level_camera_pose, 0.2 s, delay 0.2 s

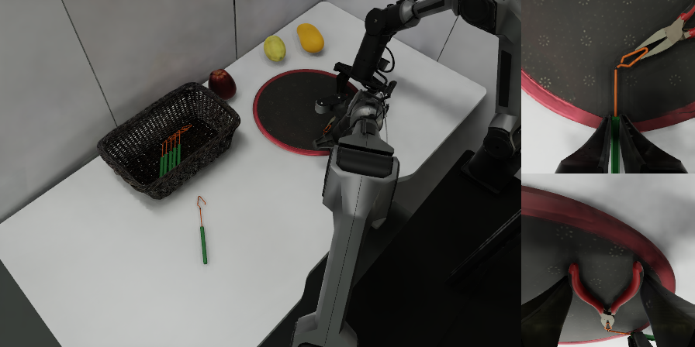R 242 819 765, -21 94 -28, 78 -1 -62, 64. L 183 817 615, -12 95 30, 93 0 36, 7. Camera 839, 1 84 55, 100 -1 0
R561705441479594472578499438064 L546704404488595530593500536007

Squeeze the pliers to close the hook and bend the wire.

R560702442480594472579499438074 L543699400488595530593501536000
